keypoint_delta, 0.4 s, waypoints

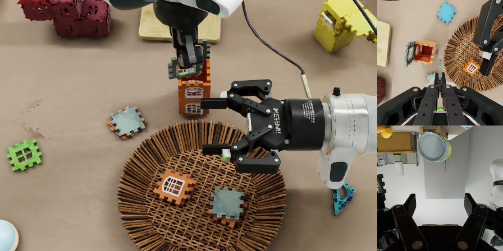R 22 681 398, -100 0 -2, 2 0 -100, 72. L -7 668 505, 2 100 1, 22 1 -98, 6. Camera 867, 0 86 51, 100 0 0

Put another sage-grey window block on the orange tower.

R500500500500500505500500496 L516537530490499506501499496
